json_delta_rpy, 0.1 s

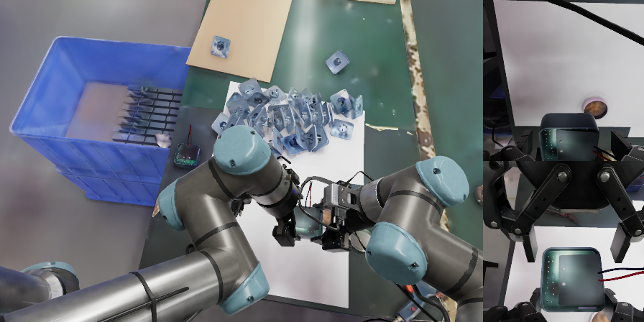R 358 -175 172, -1 42 -91, 100 1 -1, 69. L 360 -130 188, 0 -42 -91, 100 0 0, 88. Camera 126 -41 902, 44 7 -89, 15 -99 0

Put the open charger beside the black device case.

{"right": {"position": {"x": 0.1, "y": -0.3, "z": -0.7}, "grip": 0.58}}
